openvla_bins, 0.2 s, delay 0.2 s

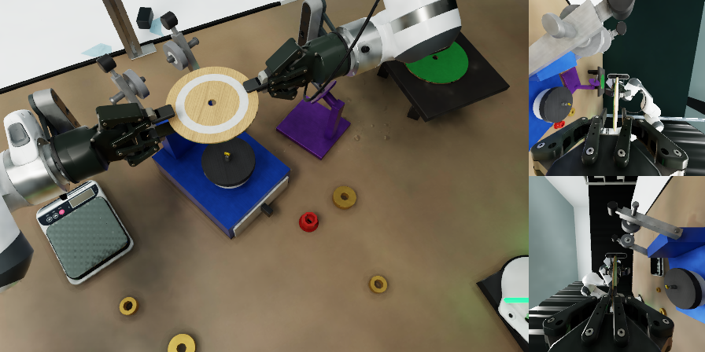R -21 -147 604, -90 39 -18, 0 43 90, 5. L -150 -89 580, 90 -40 19, 0 -43 -90, 36. Camera 788, 0 -43 -90

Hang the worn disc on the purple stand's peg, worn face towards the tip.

138 111 139 118 147 127 0 112 132 117 123 120 133 85
